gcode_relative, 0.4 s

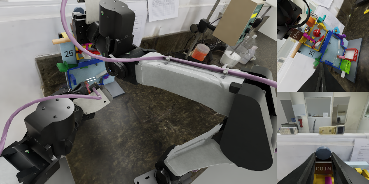R 439 -76 373, 98 21 -1, 21 -98 0, 31. L 286 -36 244, 89 -43 -11, -33 -48 -81, 0. Camera -34 6 597, 54 -41 -74, -41 -89 20

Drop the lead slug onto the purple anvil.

T1 G91 G1 X0.4 Y0.0 Z1.1 A0.2 B-0.4 C0.0 S42.6
